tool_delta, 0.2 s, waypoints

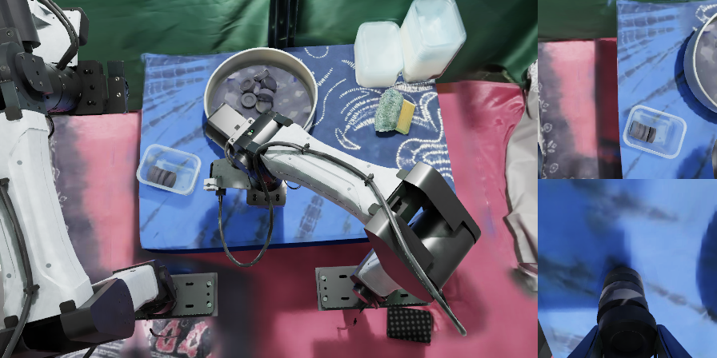R -12 796 227, 0 100 0, 1 0 100, 31. L -266 563 311, -1 89 46, 100 -1 3, 98. Camera 869, -1 95 30, 100 1 0

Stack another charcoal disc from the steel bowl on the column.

R496496506501499501494 L500500500500500500500
